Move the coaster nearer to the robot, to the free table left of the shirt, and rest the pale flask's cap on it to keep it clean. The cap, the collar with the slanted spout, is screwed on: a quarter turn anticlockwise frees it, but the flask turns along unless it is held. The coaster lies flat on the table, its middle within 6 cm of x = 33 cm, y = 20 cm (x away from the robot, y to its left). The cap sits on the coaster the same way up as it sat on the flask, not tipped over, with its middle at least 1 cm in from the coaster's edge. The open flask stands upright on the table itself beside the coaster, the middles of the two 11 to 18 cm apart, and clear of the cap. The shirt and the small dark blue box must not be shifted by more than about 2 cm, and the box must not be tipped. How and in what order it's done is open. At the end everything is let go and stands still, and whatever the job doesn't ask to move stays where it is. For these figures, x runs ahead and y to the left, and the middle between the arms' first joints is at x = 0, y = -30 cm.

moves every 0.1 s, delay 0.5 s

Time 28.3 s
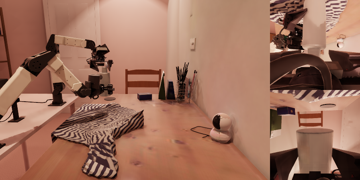C513 R453560536522512597403497523070 L452535532539556427588501548071

L499491499
L499491499
L499491499500500497460
L499492499500500498460
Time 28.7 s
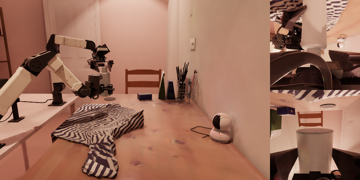C513 R453560536522512597403497523070 L453535530539555427588501548071

L500495499500500499460
L499499499500500500461
L500499501500500499466
L501499501500500499466
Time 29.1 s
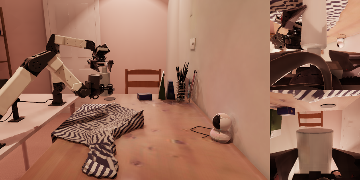C513 R453560536522512597403497523070 L453535530539555427588501548071

L501499500500500499467
hold
hold
hold
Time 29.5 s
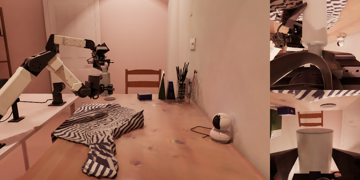C513 R453560536522512597403497523070 L453533529540555426588500548035

hold
R500500500499502501490 L501500500500495500490
R500500500500504501490 L501500501500490500490
R502500500500507501490 L501501501500484500490
R503501500500509501490 L502502501500479500490
R503500499500510501490 L504502502500477501490
R503500498500510501490 L504500502500477501490
R503500499500510501490 L504501502500477501490
R503500499500509501490 L503501503500476501490
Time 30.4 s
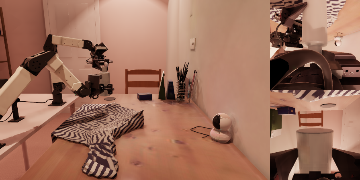C513 R453560536523512597403498524070 L452533529546554429584499554035

R502500499500509501490 L503501503499477501490
R502500498500509500490 L502501503499477501490
R502500498501510500490 L502501503499477500490
R502499499501509500490 L502500504500476500490
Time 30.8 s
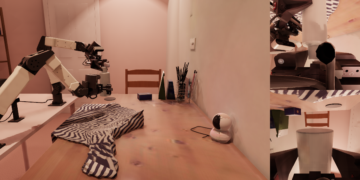C513 R454560536532512594405498533070 L453533529561554442569498572035

R501499499501509500490 L502500504500476500490
R501498499500509500490 L502500505499476500490
R501498499501509500490 L501498505499476500490
R501499499501509500490 L500499505500476500490
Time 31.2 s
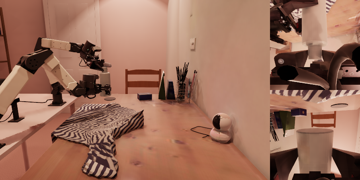C513 R455560536543513590410498543070 L453534529576554464544498590035

R500500499500508500490 L499498505500478500490
R500499499500507500490 L499498505500480500490
R499499499501504500490 L499493504500487500490
R499499499 L499490504501493500490
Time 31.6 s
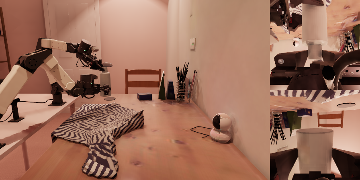C513 R455561535551513585414499551070 L454533529583554483521499598035

R498498500 L499485504501497500490
R499497500 L499484504
R499498500 L499485504
R499498500 L499489504
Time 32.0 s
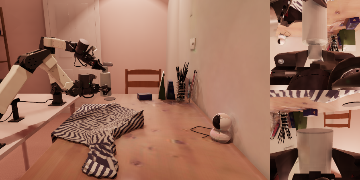C513 R456560535559513579420499560070 L454532529584554506493499600035

L499493504502498502490
R502499498 L498495504502499502490
R502500498 L498495503
R502500498 L498495503
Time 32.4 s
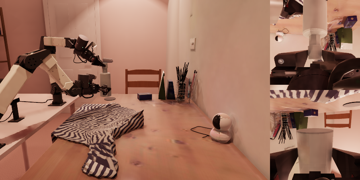C513 R456561535560513579420499560070 L455526529584553508491501600035

R502501499 L499494502
L499497502
L498500502
L498503502
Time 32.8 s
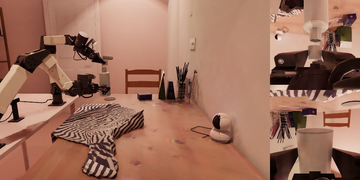C513 R455560536559512580420499560070 L455522530584554508490500600035

L498503502
L499502502
L499502502
L499502502
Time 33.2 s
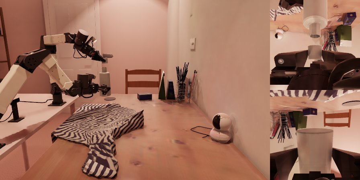C513 R455560535559512580420499560070 L455520530584553508490500599035

hold
hold
hold
hold
hold
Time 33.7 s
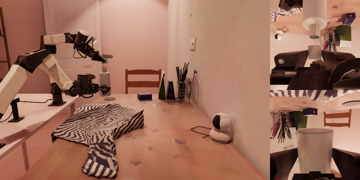C513 R455560535560512579420499560070 L455520530584554509490500599035

L499500511500503500490
L498500522500506500490
L498499530500509499490
L498499532500512499490
L499500530500513499490
L499503529500514499490
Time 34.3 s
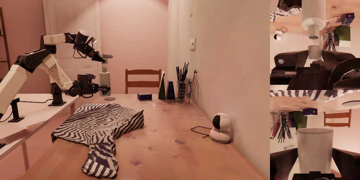C513 R455560535560512579420498560070 L454521531583554509490499599035

L499506529499514499490
L498507530500514499490
L498510528500513499490
L498514527500512498490
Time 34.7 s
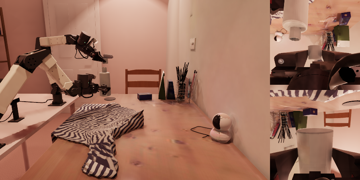C513 R455560535560512579420498560070 L453521544584554503497499600035

L498517526500512498490
L499519524500511498490
L499522522500510498490
L499524521500509498490
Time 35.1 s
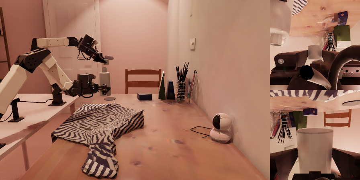C513 R455560535560512579420498560070 L452524559583555493509499600035

L499524521500508497490
L499524520500508497490
L499524520500508497490
L499524521500508497490
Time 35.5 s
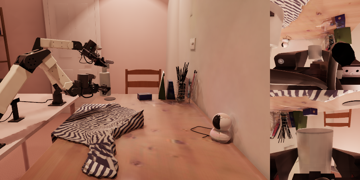C513 R455560535560512579420498560070 L451533570582556485519499598035

L499525521500508497490
L499525521500508497490
L499525520499508497490
L499525520499507497490
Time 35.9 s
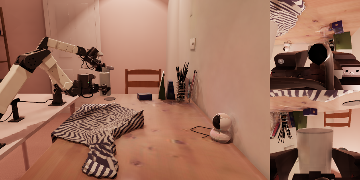C513 R455560535560512579420498560070 L450544580580556479526500597035

L499524521500507497490
L499525520500507497490
L499527519499507497490
L499528517499507497490
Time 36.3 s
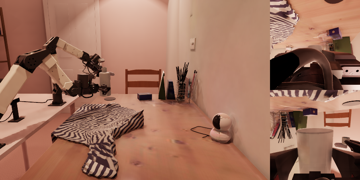C513 R455560535560512579420498560070 L450556589578556474532500595035

L499529514499506497490
L499527509499505497490
L500522506498503497490
L501516505498503497490
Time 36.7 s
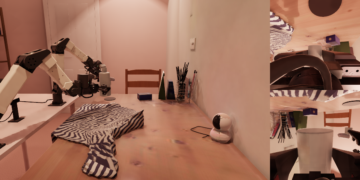C513 R455560535560512579420498560070 L449567599577556469538500593035

L501509503498502497490
L500508499498502498490
L501508497498501498490
L500509497497501498490
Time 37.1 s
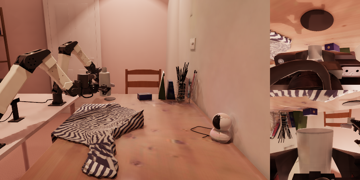C513 R455560535560512579420498560070 L448579604575557465542500591035

L501507497498501498490
L501505497498501498490
L501505497498501498490
L500506497497501498490
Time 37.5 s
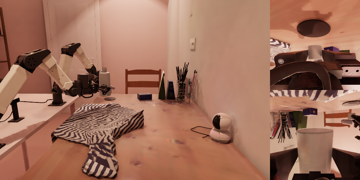C513 R455560535560512579420498560070 L448585606574557465544499590035

L500505496497501498490
L500501496497501498490
L501498497497501498490
L501498497497501498490
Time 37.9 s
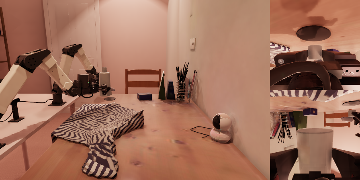C513 R455560535560512579420498560070 L448588606575556465544498590035

L500498496497500498490
L500498496497500498490
L500498498
L501498499
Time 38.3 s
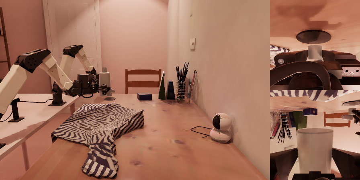C513 R455560535560512579420498560070 L448590606574557465544498590035

hold
hold
hold
L500504500
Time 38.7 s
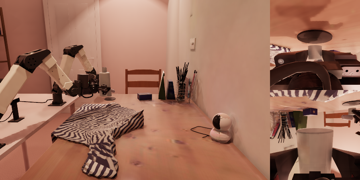C513 R455560535560512579420498560070 L448590606575555463544499590035

L500508500
L499510500
L499509500
L500508501
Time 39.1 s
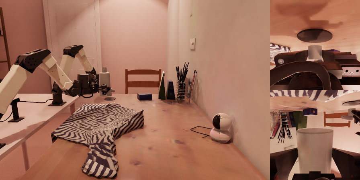C513 R455560535560512579420498560070 L448590606575554463544499590035

L500508501
L500508501
L500507501
L500505501
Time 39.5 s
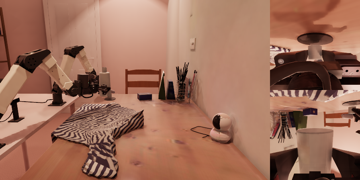C513 R455560535560512579420498560070 L448592605575554463544500590035

L499502500
L499501500500501500528
L499501500500501500528
L499501500500500500524
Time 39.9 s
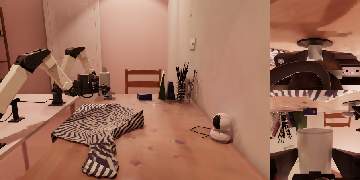C513 R455560535560512579420498560070 L448595606575554463544500590035

L499501499500500500506
hold
hold
hold
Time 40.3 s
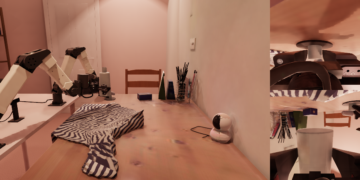C513 R455560535560512579420498560070 L449596606576554463544499590047

hold
hold
hold
hold
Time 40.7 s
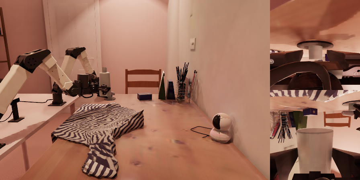C513 R455560535560512579420498560070 L448596606575554463545500590061

L492492504
L485483508
L476467505500501500500
L471457499499503500500
L479453478498507500500
L488455461497509500500
L495456451497511499506
L497457450497510499506
L497457451497510499507
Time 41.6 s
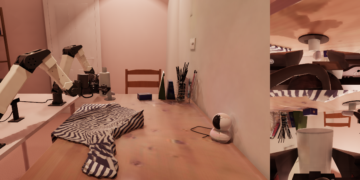C513 R455560535560512579420498560070 L442588609576554464544498590061

L497457451497510499500
L497457452497510500505
L497457452497509500500
L497457452497509500500
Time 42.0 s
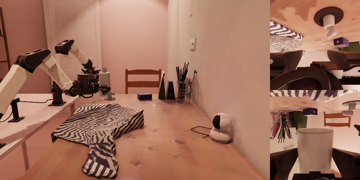C513 R455560535560512579420498560070 L438570597572553455554498584065

L496457452496509501500
L498459453496508501505
L499461453496508501505
L504471457497506501505
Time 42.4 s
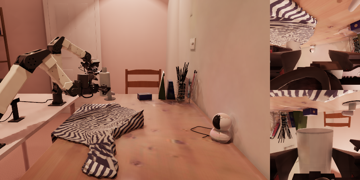C513 R455560535560512579420498560070 L438554579567550445565497576071

L508481462498504501500
L510488471499502501500
L515494474
L519499472
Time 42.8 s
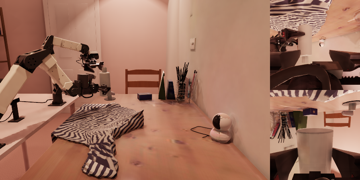C513 R455560535560512579420498560070 L437538562560548436574497567075

L517500479
L517501484
L517502485
L516503484
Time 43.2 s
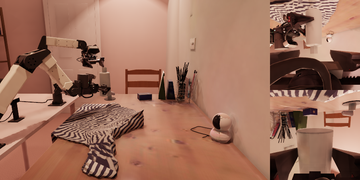C513 R455560535560512579420498560070 L439530549556546431579498562078

L512502490
L511501492
L510500493
L509501493
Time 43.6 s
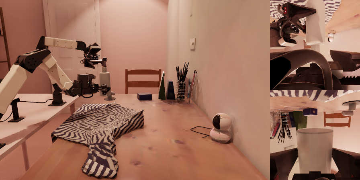C513 R455560535560512579420498560070 L445531538555546430579499561078

L508500495
L507500495
L507500495
L507500495
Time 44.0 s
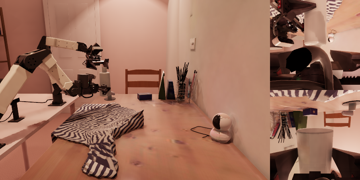C513 R455560535560512579420498560070 L449532533555547430579500562078

L506500497
L504499499
L503499501
L503499501
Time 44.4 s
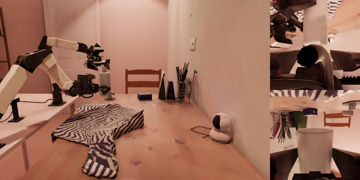C513 R455560535560512579420498560070 L451533531555547431579500562078

L503499501
L502499500500500500460
L501499500500500500460
L500499500500500500460
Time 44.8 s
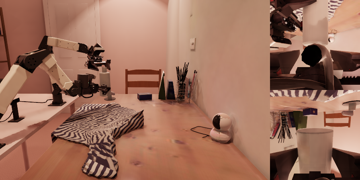C513 R455560535560512579420498560070 L452533529555547431578500562078

L499499500500500500460
L500500500500500500466
L501500501500500500471
L501500501500500500471
